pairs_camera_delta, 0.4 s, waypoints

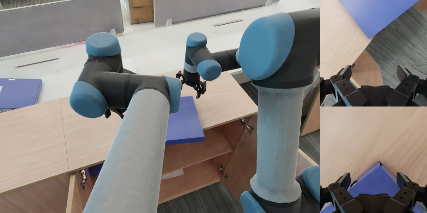R 136 -64 1089, -1 65 76, 84 41 -35, 85. L -131 47 743, 0 65 76, 86 39 -33, 85. Camera 1263, 0 -65 -76

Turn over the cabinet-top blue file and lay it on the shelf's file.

R: position x=-4 y=+4 z=-4 rotation rx=+0.8 ry=-2.0 rz=-2.8 | L: position x=-16 y=-9 z=-108 rotation rx=+0.3 ry=-0.4 rz=-1.1
